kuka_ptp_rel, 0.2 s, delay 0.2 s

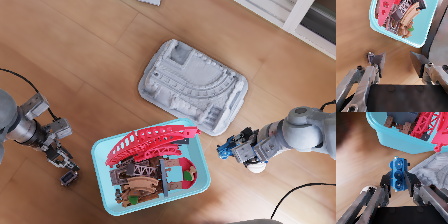R joints -1 29 -84 103 3 -4 -26, 297 -155 144, 4 45 -89, 89 39 24, 27. L joints 33 -32 17 -83 -4 43 87, 314 283 211, -35 -40 -85, -77 -40 50, 48. Camera 117 53 1445, 24 -3 -97, -14 -99 0

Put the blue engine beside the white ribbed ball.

R: PTP_REL {A1 -3.88, A2 1.25, A3 0.19, A4 -1.24, A5 1.05, A6 -4.09, A7 5.87}
R: GRIP(5.3)
L: PTP_REL {A1 -2.29, A2 -1.73, A3 2.39, A4 0.92, A5 -3.27, A6 -2.30, A7 -1.30}
L: GRIP(48.6)
